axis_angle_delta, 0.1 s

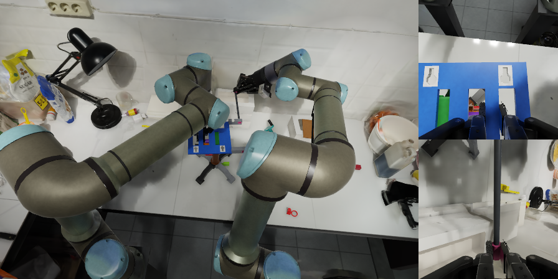R 695 -128 278, 19 67 -72, -7 74 67, 13. L 439 12 266, -25 -2 -97, -8 100 0, 19. Camera -96 -38 1053, 56 2 -83, 6 -100 2

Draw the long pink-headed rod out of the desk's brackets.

right position: 0.3 0.0 0.0; rotation: 0.33 0.94 0.06 0.1; gripper: 0.0
left position: 0.0 0.0 0.0; rotation: 0.00 -0.99 -0.16 0.1; gripper: 0.0
